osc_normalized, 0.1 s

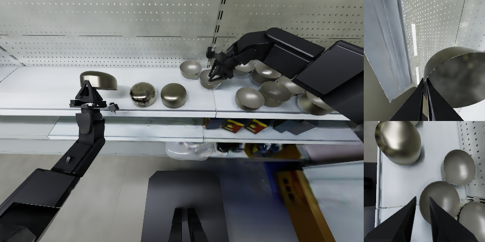R 641 -115 90, 18 50 -85, 98 -9 15, 26. L 541 376 142, 79 -2 62, 62 0 -79, 6. Base. Camera 217 24 428, 49 0 -87, 0 -100 0

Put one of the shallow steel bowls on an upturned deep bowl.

[0.013, -0.001, 0.001, 0.000, 0.007, -0.004, 0.45, -0.002, 0.006, -0.014, 0.015, -0.017, -0.006, 1.00, 0.000, 0.000, 0.000]
